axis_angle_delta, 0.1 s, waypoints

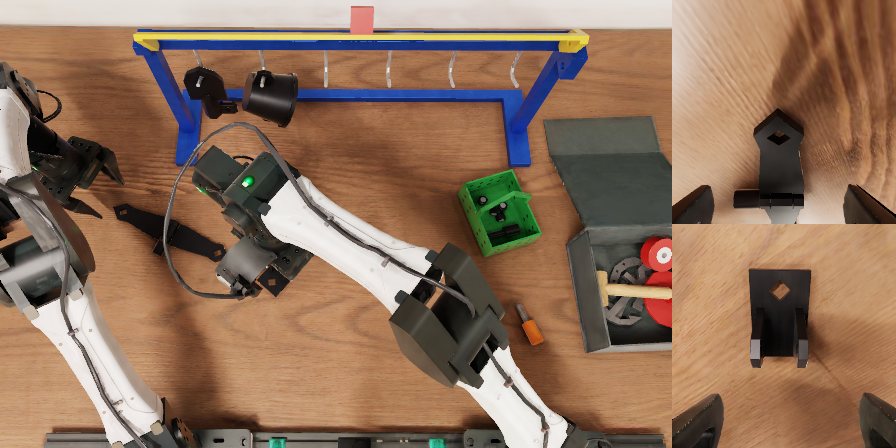R 292 115 86, 3 0 -100, 63 77 2, 67. L 391 403 59, -14 -30 -94, 91 -41 -1, 61. Camera 42 35 898, 34 -1 -94, 0 -100 0

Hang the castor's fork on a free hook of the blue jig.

right position: -0.6 0.1 -0.7; rotation: 0.15 0.96 0.24 2.0; gripper: 6.6
left position: -0.4 -0.2 -0.3; rotation: -0.90 0.37 0.24 1.7; gripper: 6.2
